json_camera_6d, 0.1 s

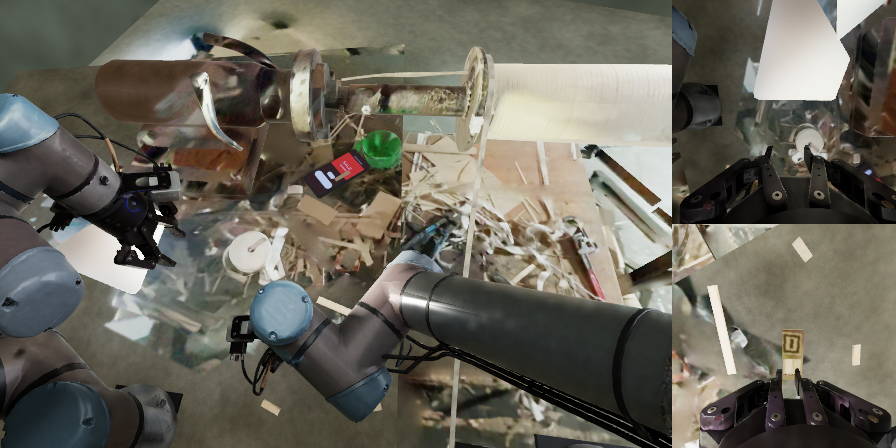R -89 230 721, -7 40 91, -53 76 -38, 23. L -291 42 652, 24 49 84, 14 -87 47, 51. Camera 759, -7 -48 -87
{"right": {"position": [-0.089, 0.230, 0.721], "rotation": [0.846, 0.510, -0.156, -0.528, 0.760, -0.380], "gripper": 0.023}, "left": {"position": [-0.291, 0.042, 0.652], "rotation": [-0.960, -0.005, 0.279, 0.142, -0.870, 0.471], "gripper": 0.051}}

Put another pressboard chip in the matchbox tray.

{"right": {"position": [-0.091, 0.226, 0.705], "rotation": [0.847, 0.506, -0.161, -0.527, 0.761, -0.379], "gripper": 0.022}, "left": {"position": [-0.290, 0.042, 0.652], "rotation": [-0.961, -0.005, 0.277, 0.141, -0.870, 0.473], "gripper": 0.051}}
